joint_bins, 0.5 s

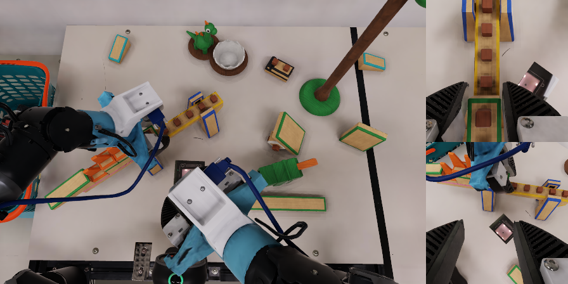R joints 73 70 -61 -27 48 41, 175 19 224, 49 51 -71, 72 -70 0, 49. L joints -22 86 -58 -24 44 49, 309 98 106, 28 -41 -87, -82 -57 0, 34. Camera 117 -22 690, 28 1 -96, 1 -100 0

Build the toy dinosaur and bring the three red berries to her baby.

128 128 128 128 128 128 137 129 125 125 130 134 126 140
